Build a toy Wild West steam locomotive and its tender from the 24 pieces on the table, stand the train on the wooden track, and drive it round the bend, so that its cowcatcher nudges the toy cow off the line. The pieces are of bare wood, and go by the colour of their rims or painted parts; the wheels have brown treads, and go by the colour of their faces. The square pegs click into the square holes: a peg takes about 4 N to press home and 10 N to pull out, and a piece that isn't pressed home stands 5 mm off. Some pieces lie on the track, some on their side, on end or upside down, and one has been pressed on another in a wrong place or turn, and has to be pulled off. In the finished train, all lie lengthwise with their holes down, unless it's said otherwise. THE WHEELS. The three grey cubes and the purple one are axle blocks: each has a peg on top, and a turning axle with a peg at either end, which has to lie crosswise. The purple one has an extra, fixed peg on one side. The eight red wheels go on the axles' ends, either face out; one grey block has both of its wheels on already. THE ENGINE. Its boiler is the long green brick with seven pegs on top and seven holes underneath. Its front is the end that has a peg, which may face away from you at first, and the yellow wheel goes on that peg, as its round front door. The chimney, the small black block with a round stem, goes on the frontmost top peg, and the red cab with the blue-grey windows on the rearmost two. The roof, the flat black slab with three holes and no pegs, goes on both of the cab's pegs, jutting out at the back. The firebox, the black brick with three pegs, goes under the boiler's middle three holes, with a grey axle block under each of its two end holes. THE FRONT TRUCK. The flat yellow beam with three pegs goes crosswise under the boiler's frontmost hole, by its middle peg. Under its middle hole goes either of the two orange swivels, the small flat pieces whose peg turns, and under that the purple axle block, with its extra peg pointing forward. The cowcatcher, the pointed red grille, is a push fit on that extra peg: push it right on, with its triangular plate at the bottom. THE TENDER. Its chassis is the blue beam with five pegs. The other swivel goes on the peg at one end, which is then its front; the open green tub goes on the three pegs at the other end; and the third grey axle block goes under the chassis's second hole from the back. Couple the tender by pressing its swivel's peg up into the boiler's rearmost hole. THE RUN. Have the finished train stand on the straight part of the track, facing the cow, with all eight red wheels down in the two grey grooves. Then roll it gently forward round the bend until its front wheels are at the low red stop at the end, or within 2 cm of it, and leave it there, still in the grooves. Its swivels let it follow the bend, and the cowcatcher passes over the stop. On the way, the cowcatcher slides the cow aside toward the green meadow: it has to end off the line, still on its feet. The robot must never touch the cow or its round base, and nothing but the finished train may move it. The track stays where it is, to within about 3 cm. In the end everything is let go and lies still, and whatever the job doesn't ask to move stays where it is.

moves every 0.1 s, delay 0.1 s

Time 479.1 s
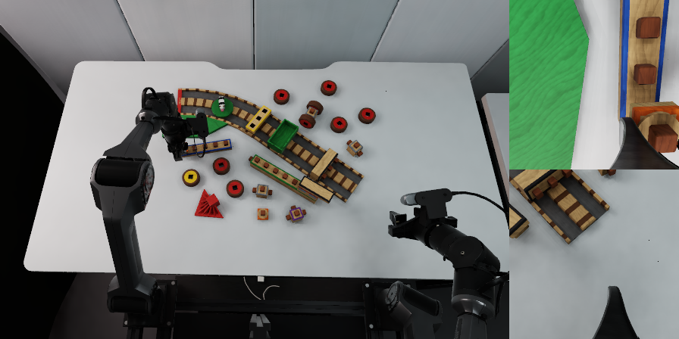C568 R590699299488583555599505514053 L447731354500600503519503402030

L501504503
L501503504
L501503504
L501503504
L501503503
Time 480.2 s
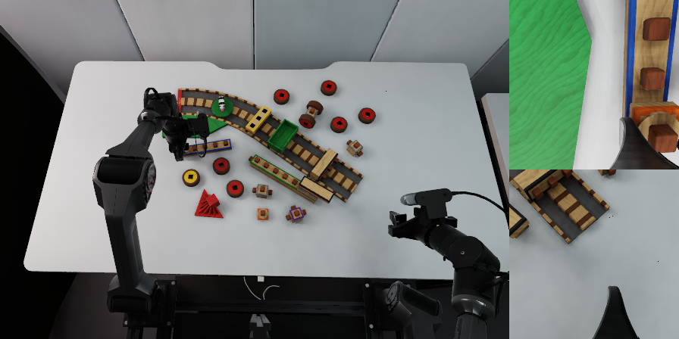C568 R590699299488583555599505514053 L447733355499600502520503402030

L501498501
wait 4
L500502500
L500505500
L500510497499501500490
L499516494497501500490
L499520489495501500490
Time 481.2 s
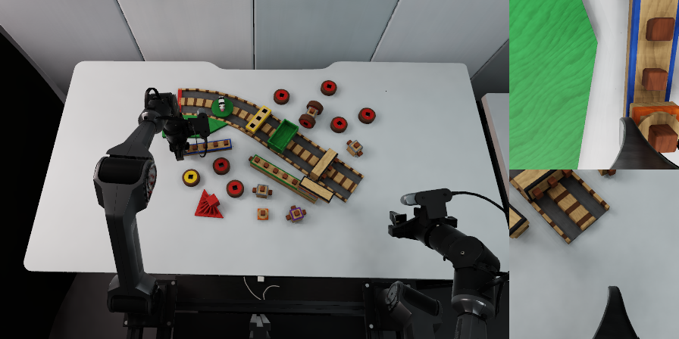C568 R590699299488583555599505514053 L447734356499600504520504402030

L498524487494500500490
L498523487494500500490
L499521487494500500490
L499510492497500500490
L500502496499500499490
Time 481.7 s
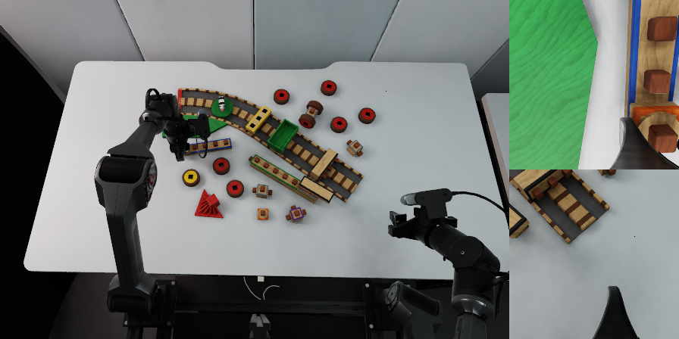C568 R590699299488583555599505514053 L447735356499600504519504402030

L500501497
L500500498500501499490
L500500497
L500500497
L500500497
L500500497
L500500497
L501500497
L501500498
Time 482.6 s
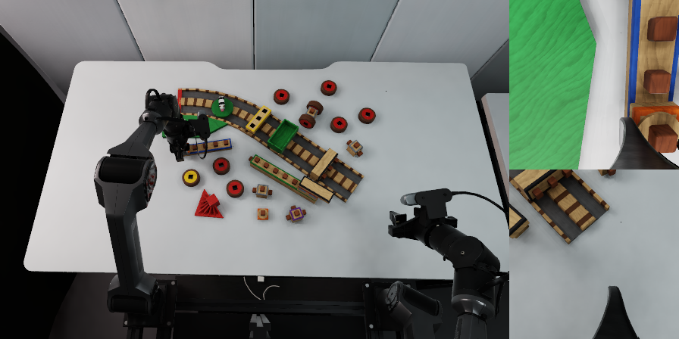C568 R590699299488583555599505514053 L447735355499600504518504402030

hold
hold
hold
L500500499500500500524
L500500499500500500524
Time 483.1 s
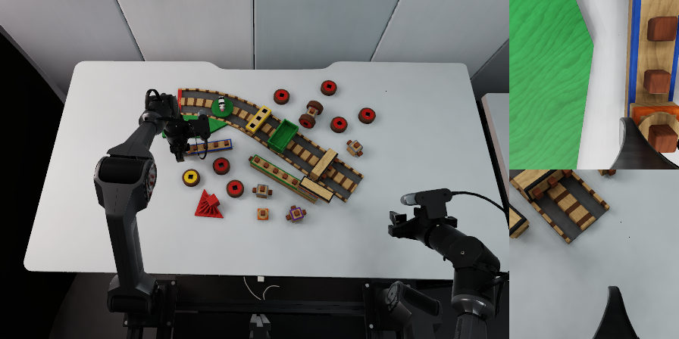C568 R590699299488583555599505514053 L448735355500600504519504402037

L500500499500500500516
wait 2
L500499499499500501500
L499496498
L499492497499499501500
L499479500500498500500
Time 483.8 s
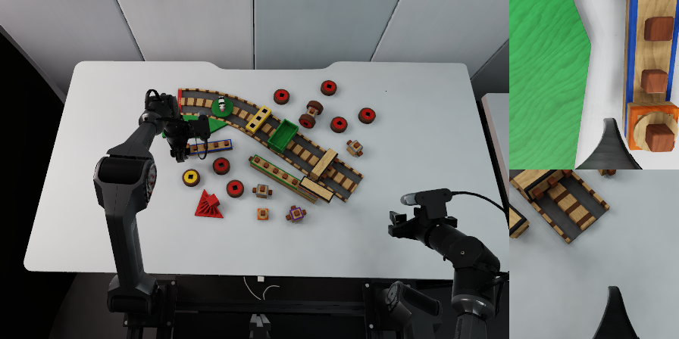C568 R590699299488583555599505514053 L448734355500600504519504402053

L499469501500496499500
L495465519505485494500
L491466537511474490500
L480474553514462485481
L473483561516455482481
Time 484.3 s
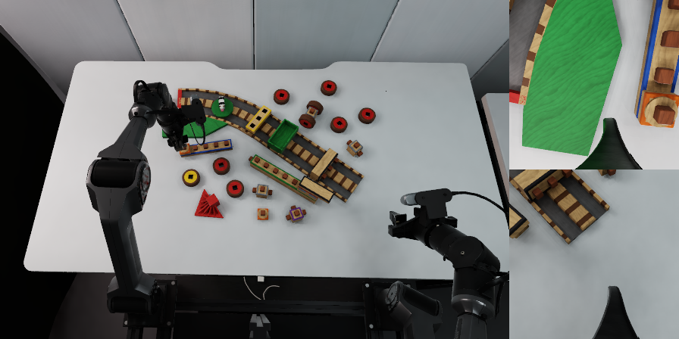C568 R590699299488583555599505514053 L447722364507599514541510409044

L464489565517452480490
L459492565517452478500
L453494561516456479500
L450495557515459480500
L469507541510474487500
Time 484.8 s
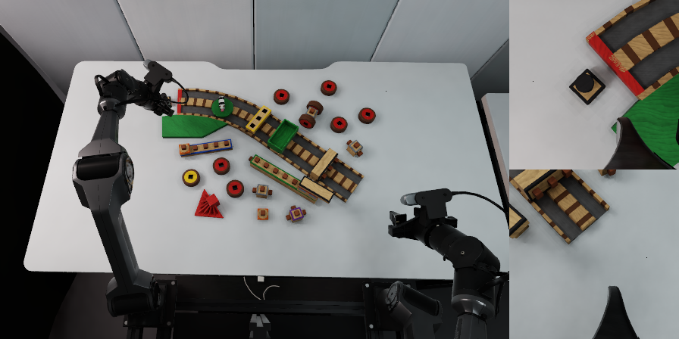C568 R590699299488583555599505514053 L433719391516589543589506455034

L489519527505487493500
L501519515501496498500
L505515509
L504506506
L501501505
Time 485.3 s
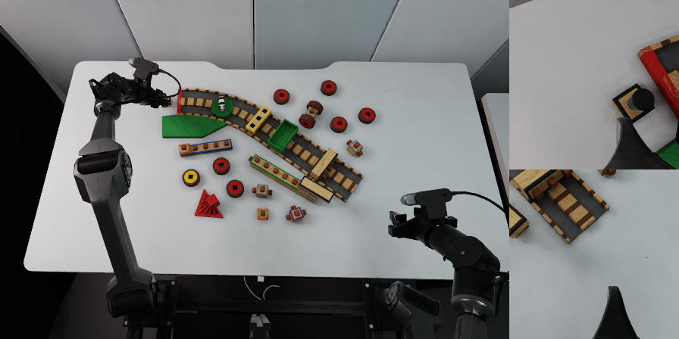C568 R590699299488583555599505514053 L430725397516587547594502465034

L499500505
L499500505
L500500505
L500501504
L500501503
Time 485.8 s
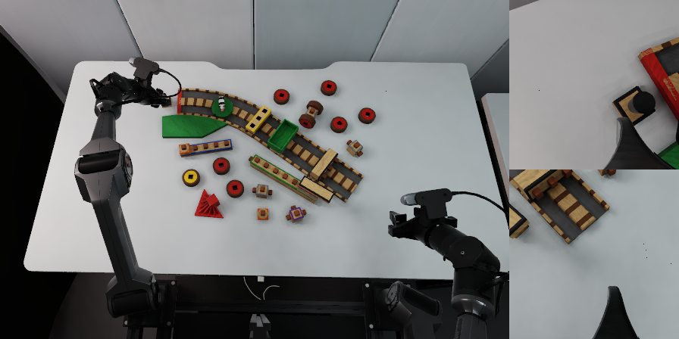C568 R590699299488583555599505514053 L430725398515587547594502465034

hold
hold
hold
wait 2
L501504502
L503509504500499499500
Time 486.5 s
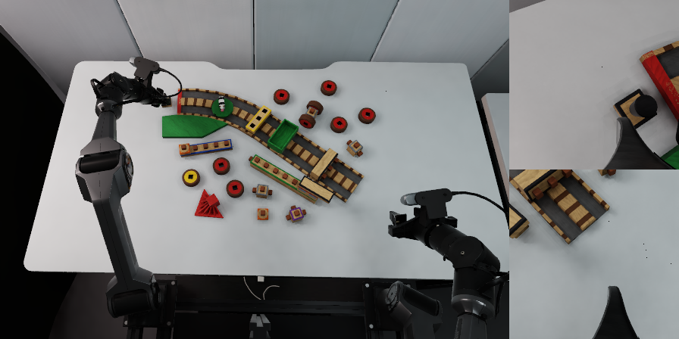C568 R590699299488583555599505514053 L430725399515587548594502466034

L503514506
L503517508499499500500
L503516508
L504514508
L503511505
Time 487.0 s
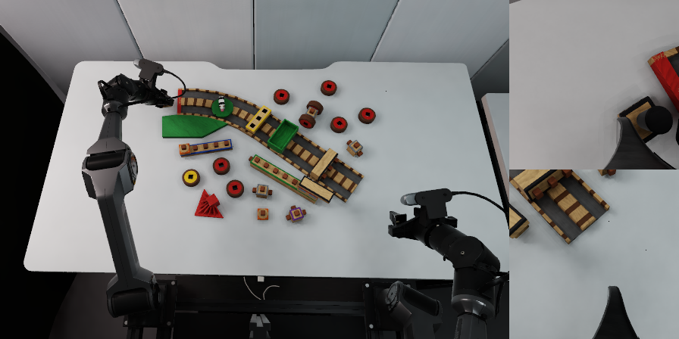C568 R590699299488583555599505514053 L432732402515587548594502467034

L503509503
L502505501
L501503501500501500500
L500501501500501500472
L500500500500501500472
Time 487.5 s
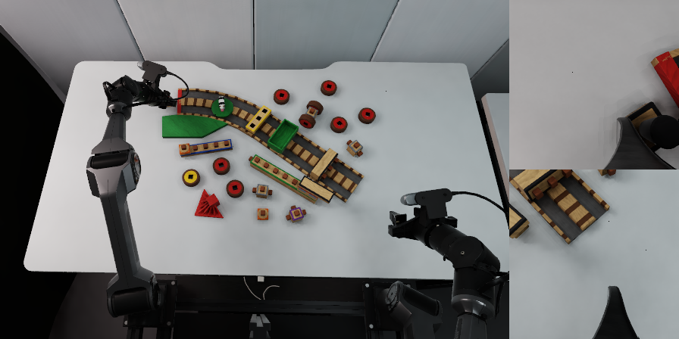C568 R590699299488583555599505514053 L432734403515587547594502467020

L500500499500501500487
L500500499500501500491
L500500499500501500491
L500500499499500499491
hold
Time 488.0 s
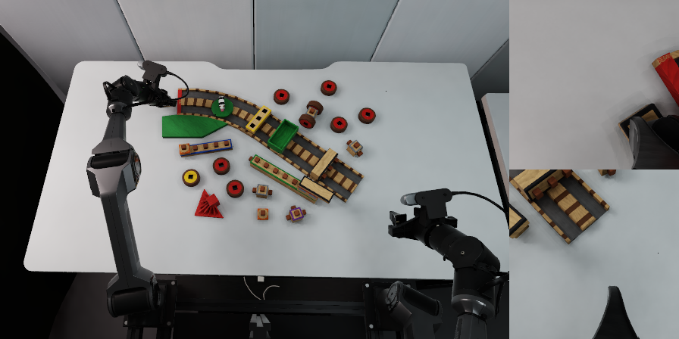C568 R590699299488583555599505514053 L432734403515587548594503466016

hold
hold
hold
hold
hold
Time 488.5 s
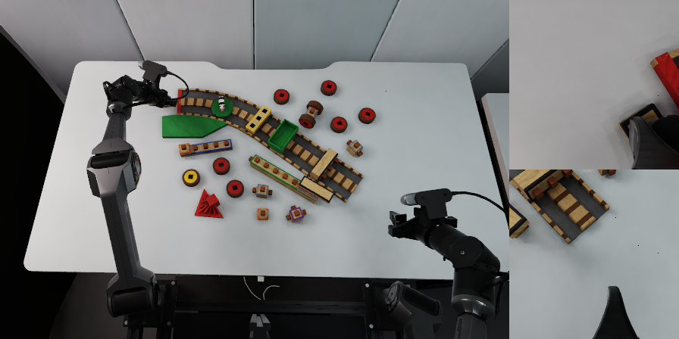C568 R590699299488583555599505514053 L433734403515587547594502466016

L501496498
L500493496498500500490
L500478497
L499462498499499499490
L511439493500502496490
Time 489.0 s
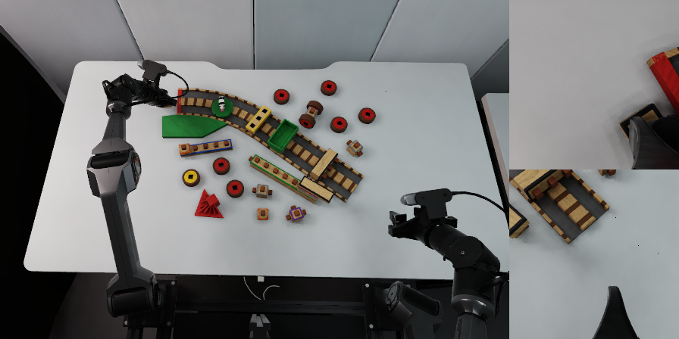C568 R590699299488583555599505514053 L433732402516588545594500466016

L522423487500505494490
L539424473498508489490
L552431462497510484490
L561444454496511482490
L566454450496513483490
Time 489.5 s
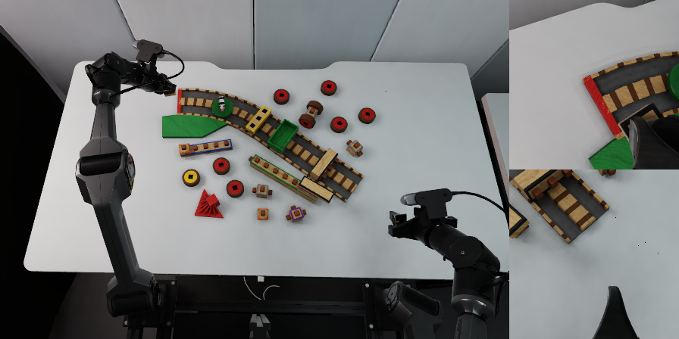C568 R590699299488583555599505514053 L447701391534585539590483459016

L569464449498514486490
L570469449500515489490
L571479447501516493490
L570487445501517496490
L567499443504518501490
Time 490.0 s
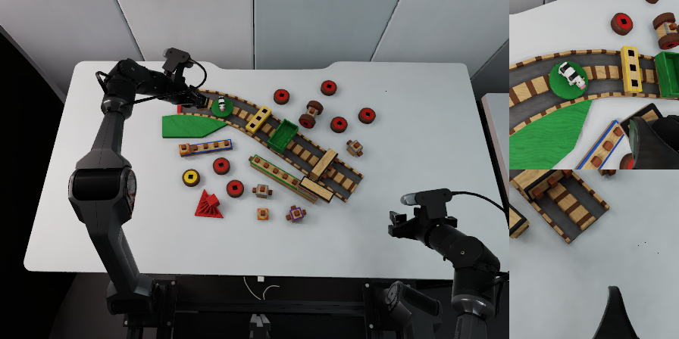C568 R590699299488583555599505514053 L475689367554580526575468442016

L565509442506519505490
L564528453512522513490
L563543465518524520490
L547560482520520520490
L532570493519516517490
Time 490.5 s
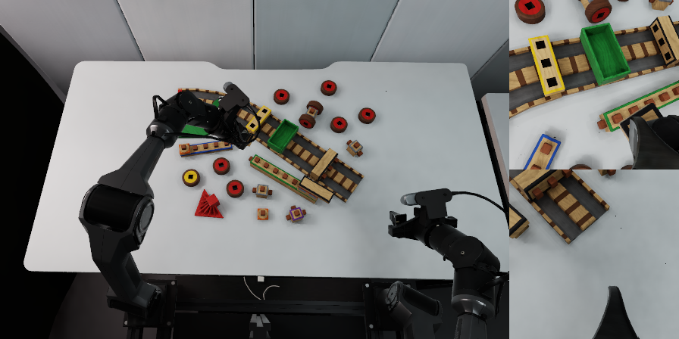C568 R590699299488583555599505514053 L500698347550584521558485420016

L512565499512509511490
L501555500505504507490
L497534500501501503490
L496521500
L496511499
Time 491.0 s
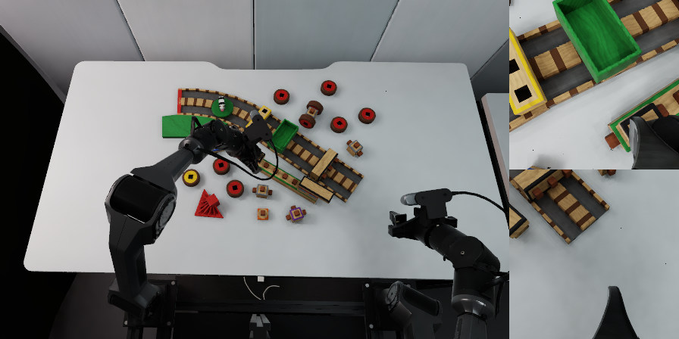C568 R590699299488583555599505514053 L505720345543587525548501412016

L496507499
L496506499
L496505499
L496505499
L497504499
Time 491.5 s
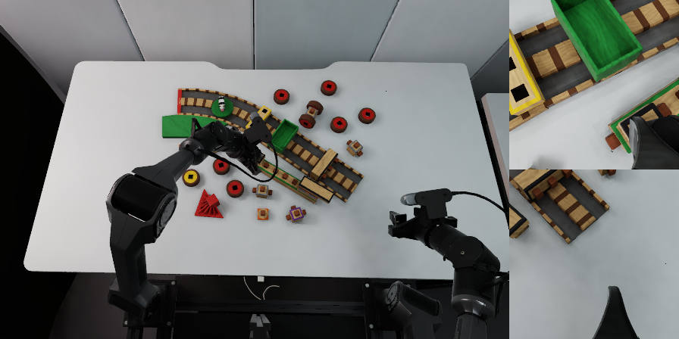C568 R590699299488583555599505514053 L505722344543587525548502412016

L499503500
hold
hold
hold
hold
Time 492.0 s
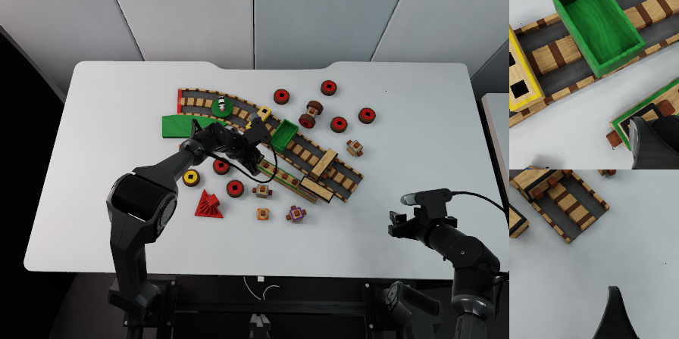C568 R590699299488583555599505514053 L504722344543587526548502412016

L498501501500498500490
L496502502499497500490
L497502502
L498502502500499500490
L498502502
L498501502
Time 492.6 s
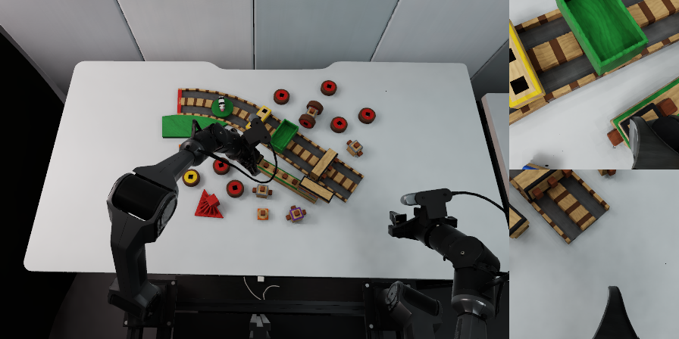C568 R590699299488583555599505514053 L504723345542587526550502413016

L498501501
hold
L499501501
L499501501
L500501502
